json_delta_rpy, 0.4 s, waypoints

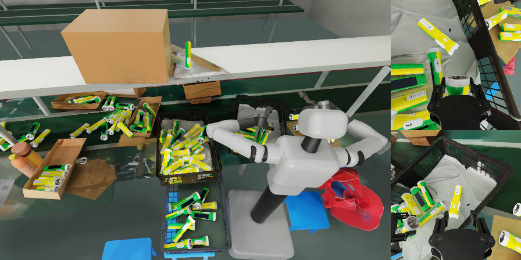R 536 -133 219, 52 53 -67, 56 -80 -21, 50. L 418 11 142, 44 -47 -76, -48 -84 25, 51. Camera -573 515 1195, 67 3 -74, 5 -100 1

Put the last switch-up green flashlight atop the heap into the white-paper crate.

{"right": {"position": {"x": 0.1, "y": 0.1, "z": 0.0}, "grip": 0.70}, "left": {"position": {"x": -8.5, "y": -48.7, "z": -59.1}, "rotation": {"roll": 0.8, "pitch": 2.1, "yaw": 3.9}, "grip": 0.15}}
